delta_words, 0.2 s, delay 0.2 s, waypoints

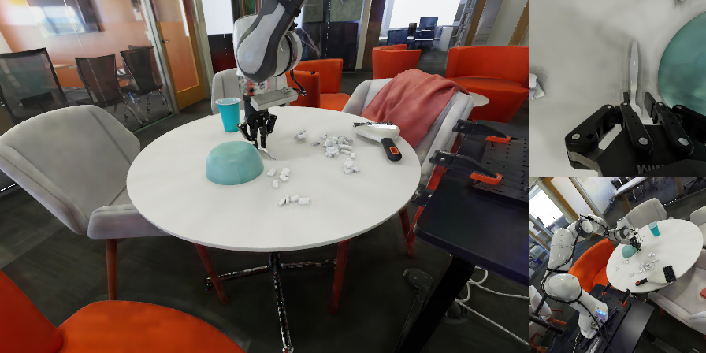R -35 323 697, 2 100 0, -81 2 -59, 28. Camera 347, -3 54 84, 100 6 0

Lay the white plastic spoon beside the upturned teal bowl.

R left 4 up 65 away 5 tipleft 1 open 4
